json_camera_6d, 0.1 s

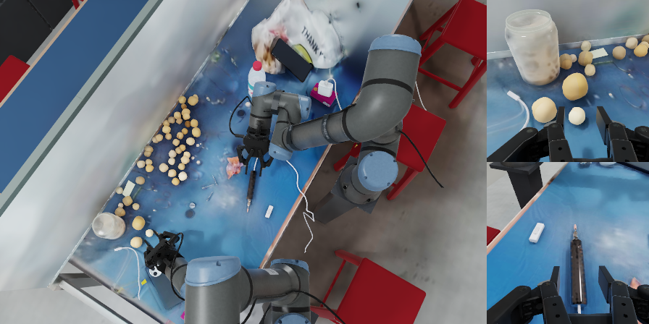R 37 36 1388, -11 91 40, -99 -15 7, 45. L -311 260 1321, -59 -38 71, 67 -72 18, 37. Camera 1413, -2 -26 -96
{"right": {"position": [0.037, 0.036, 1.388], "rotation": [-0.119, 0.391, -0.913, -0.987, -0.145, 0.066], "gripper": 0.045}, "left": {"position": [-0.311, 0.260, 1.321], "rotation": [-0.440, -0.585, -0.681, 0.674, -0.717, 0.180], "gripper": 0.037}}

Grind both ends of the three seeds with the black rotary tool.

{"right": {"position": [0.036, 0.030, 1.379], "rotation": [-0.117, 0.393, -0.912, -0.987, -0.147, 0.063], "gripper": 0.046}, "left": {"position": [-0.311, 0.260, 1.321], "rotation": [-0.441, -0.584, -0.681, 0.674, -0.717, 0.179], "gripper": 0.036}}
